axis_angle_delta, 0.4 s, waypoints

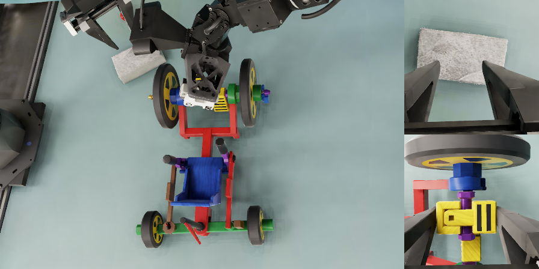R 75 11 108, -7 49 -87, 100 3 -7, 50. L 205 184 90, -33 -23 -92, -61 79 2, 38. Camera -244 -205 707, 34 29 -89, 10 -96 -27

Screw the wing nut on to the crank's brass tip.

right position: 0.0 0.0 0.0; gripper: 3.9
left position: 6.0 2.9 -0.7; rotation: 0.07 -0.53 -0.85 28.7; gripper: 3.8
